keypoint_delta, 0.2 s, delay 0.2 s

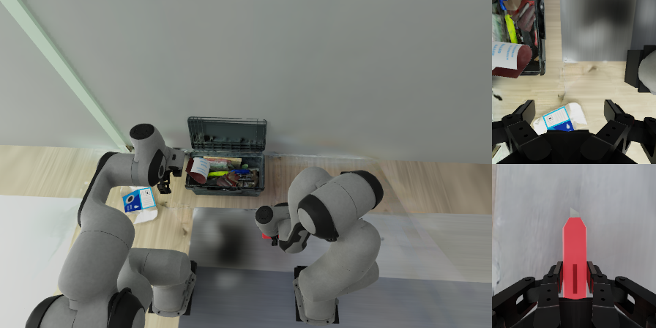R 133 1278 300, 22 98 1, 3 0 -100, 28. L -300 961 433, 0 100 -3, -4 -3 -100, 85. Camera 1357, 0 88 47, 100 1 0

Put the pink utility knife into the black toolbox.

R502496498500501473499500529
